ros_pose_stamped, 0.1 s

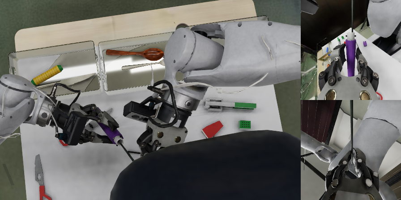R 156 42 403, -81 50 -30, -31 -81 -49, 4. L 260 118 231, -44 -86 -25, -81 50 -31, 29. Camera 187 34 1117, 16 -2 -99, -15 -99 0
right_pose: {position: {x: 0.1557, y: 0.0424, z: 0.4030}, orientation: {x: -0.806, y: 0.002, z: 0.506, w: 0.308}}
right_gripper: {position: 0.0039}
left_pose: {position: {x: 0.2598, y: 0.1180, z: 0.2311}, orientation: {x: 0.298, y: -0.731, z: 0.402, w: 0.464}}
left_gripper: {position: 0.0287}

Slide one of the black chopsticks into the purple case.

right_pose: {position: {x: 0.1586, y: 0.0453, z: 0.3973}, orientation: {x: -0.806, y: 0.003, z: 0.507, w: 0.307}}
right_gripper: {position: 0.0000}
left_pose: {position: {x: 0.2600, y: 0.1182, z: 0.2311}, orientation: {x: 0.298, y: -0.731, z: 0.402, w: 0.464}}
left_gripper: {position: 0.0000}
